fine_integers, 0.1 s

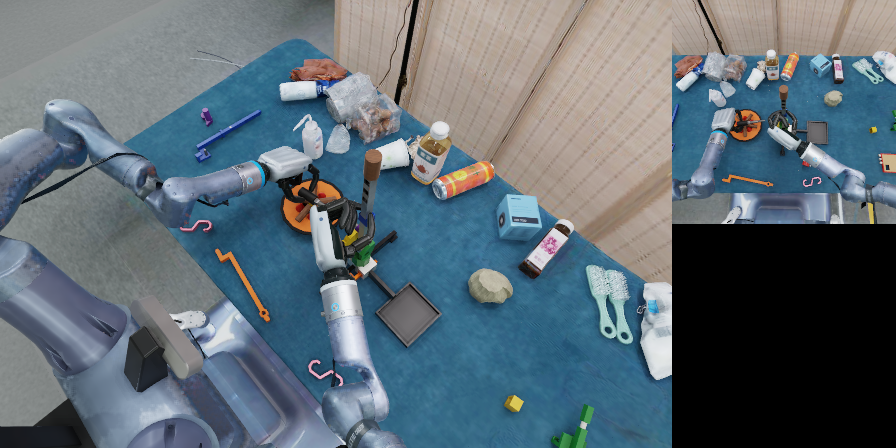R 451 -13 257, 97 -4 -25, 4 100 0, 13, tips -6 97 110, -21 114 140, -24 79 88, -41 80 80, -57 82 66. L 453 166 98, 11 -51 -86, 99 16 3, 20, tips 0 98 118, 19 116 147, 19 78 80, 37 82 73, 54 83 64. Camera 181 -221 850, 32 34 -89, 73 -68 0
45051,-1316,25701,373,18237,-326,1347,-608,9737,11012,-2077,11380,14028,-2358,7872,8809,-4127,8041,7951,-5673,8250,6559,45292,16566,9777,17378,20345,-4550,2036,-20,9787,11817,1914,11630,14713,1890,7782,8018,3681,8152,7338,5417,8257,6440

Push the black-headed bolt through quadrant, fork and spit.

45069,-1311,25710,383,18230,-324,0,-616,9730,11044,-2085,11445,14054,-2358,7872,8809,-4123,8042,7941,-5672,8250,6556,45663,15104,9819,18472,19611,-4774,0,-18,9783,11826,1914,11631,14714,1890,7783,8018,3681,8152,7337,5417,8257,6440
